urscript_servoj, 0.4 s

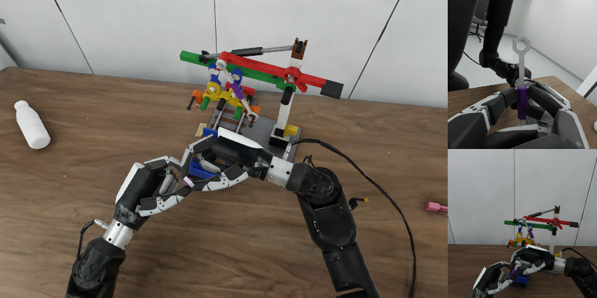R joints -36 -13 20 21 18 -7 52, 395 44 194, -72 68 -15, 60 71 36, 11, tips -7 140 175, -4 171 170, -12 129 110, -34 125 105, -51 127 109. L joints 0 2 -4 -15 -6 7 -17, 403 48 172, -1 -93 37, 92 13 36, 12, tips 50 141 168, 46 173 161, 41 132 105, 62 128 97, 78 128 96. Camera 170 -50 759, 46 6 -88, 12 -99 -1
servoj([-0.6329, -0.2215, 0.3421, 0.3636, 0.3205, -0.1189, 0.9092]) # right
rq_move(227) # right
set_thumb([-0.007, 0.140, 0.175]) # right
set_index([-0.004, 0.171, 0.170]) # right
set_middle([-0.012, 0.129, 0.110]) # right
set_ring([-0.034, 0.125, 0.105]) # right
set_little([-0.051, 0.127, 0.109]) # right
servoj([0.0032, 0.0286, -0.0624, -0.2586, -0.1034, 0.1221, -0.2922]) # left
rq_move(226) # left
set_thumb([0.050, 0.141, 0.168]) # left
set_index([0.046, 0.173, 0.161]) # left
set_middle([0.041, 0.132, 0.105]) # left
set_ring([0.062, 0.128, 0.097]) # left
set_little([0.078, 0.128, 0.096]) # left

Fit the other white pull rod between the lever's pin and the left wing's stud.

servoj([-0.6317, -0.2183, 0.3413, 0.3710, 0.3239, -0.1296, 0.9090]) # right
rq_move(191) # right
set_thumb([-0.008, 0.136, 0.177]) # right
set_index([-0.005, 0.175, 0.171]) # right
servoj([0.0023, 0.0283, -0.0619, -0.2632, -0.1030, 0.1266, -0.2922]) # left
rq_move(255) # left
